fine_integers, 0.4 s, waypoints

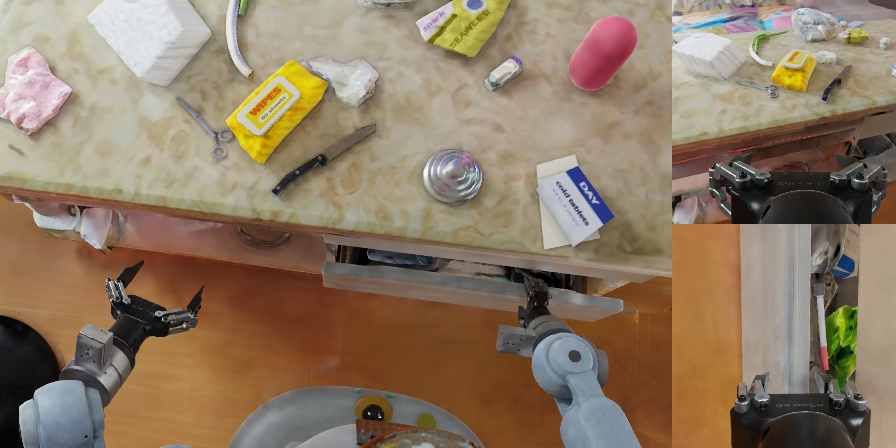R 389 -269 206, 53 1 -85, 85 1 53, 60. L 298 343 456, 78 -19 -59, -26 -97 -2, 104. Camera 114 61 1529, 27 3 -96, 13 -99 0
38912,-26852,20580,19009,19179,5540,6026,29777,34327,45566,26930,-3655,13709,10360

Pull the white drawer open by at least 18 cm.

38776,-26987,20589,18971,19163,5436,2066,29777,34327,45566,26930,-3655,13709,10360
